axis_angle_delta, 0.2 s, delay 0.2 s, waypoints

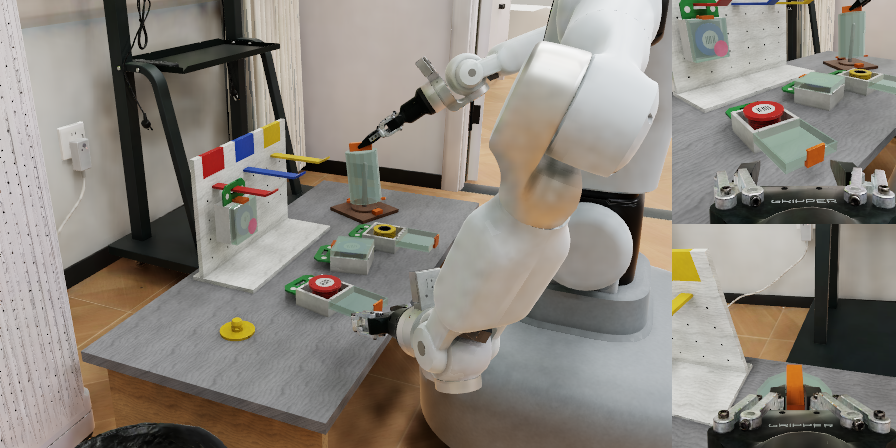R 537 -296 433, 77 28 -58, 26 -96 -11, 16. L 304 247 312, 62 -70 -36, -75 -67 0, 68. Camera -23 1165 877, 36 -85 -38, -92 -39 0

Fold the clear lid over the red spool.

right position: 0.1 0.0 0.1; rotation: -0.31 -0.95 0.05 0.3; gripper: 0.3
left position: 0.0 0.0 0.0; rotation: -0.54 0.35 0.77 0.2; gripper: 6.8
